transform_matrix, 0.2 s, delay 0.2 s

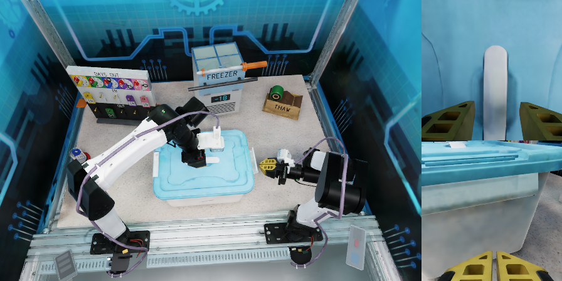R 215 -210 117, 31 94 -13, 95 -32 1, 0. L 212 7 216, 1 -37 -93, -100 -3 0, 36. Camera -183 2 945, 53 -3 -85, -5 -100 0
right matrix: 0.034 0.949 0.314 0.215 0.128 -0.316 0.940 -0.210 0.991 0.008 -0.133 0.117; gripper: 0.000
left matrix: 0.026 -1.000 0.014 0.212 -0.929 -0.030 -0.370 0.007 0.370 -0.003 -0.929 0.216; gripper: 0.036

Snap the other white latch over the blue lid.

right matrix: 0.034 0.949 0.313 0.215 0.134 -0.314 0.940 -0.192 0.990 0.010 -0.138 0.115
left matrix: 0.029 -1.000 0.009 0.212 -0.929 -0.030 -0.370 0.009 0.370 0.002 -0.929 0.199; gripper: 0.037
